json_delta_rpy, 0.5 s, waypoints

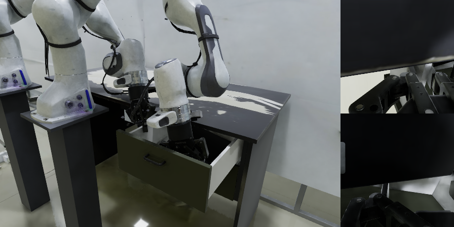R 50 -729 220, -3 -28 -96, 33 -91 25, 86. L 113 -490 269, -24 -35 -91, 9 -94 34, 20. Camera -475 -1017 665, 76 52 -39, 57 -82 3

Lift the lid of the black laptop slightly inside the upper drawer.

{"right": {"position": {"x": -1.9, "y": -7.0, "z": -10.4}, "rotation": {"roll": -0.7, "pitch": 1.8, "yaw": -0.8}, "grip": 0.98}, "left": {"position": {"x": -29.9, "y": -1.5, "z": 0.9}, "rotation": {"roll": 0.0, "pitch": 1.0, "yaw": 0.0}, "grip": 0.00}}
